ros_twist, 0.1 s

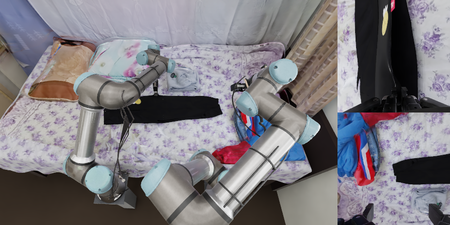R 373 -357 422, 49 0 -87, 0 100 0, 88. L 606 93 98, -46 -3 -89, 89 5 -46, 9. Camera -190 -33 1071, 55 3 -83, 4 -100 -1

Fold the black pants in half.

right_twist: {linear: {x: 0.000, y: 0.000, z: 0.000}, angular: {x: 0.00, y: 0.00, z: 0.00}}
right_gripper: {position: 0.088}
left_twist: {linear: {x: 0.017, y: 0.002, z: -0.032}, angular: {x: -0.02, y: 0.05, z: 0.02}}
left_gripper: {position: 0.000}
